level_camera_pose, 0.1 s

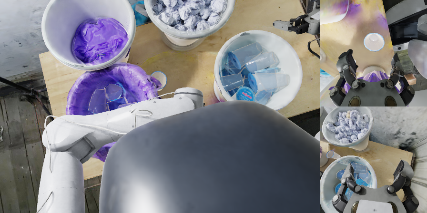R 382 628 381, -49 58 65, 81 2 59, 121. L 121 809 70, 22 98 -3, -10 0 -100, 102. Camera 957, 0 99 15, 100 0 0
R595657345451558565581502559121 L530702268522598497490500400102

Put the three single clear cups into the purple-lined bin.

L531705267520598497489499401102
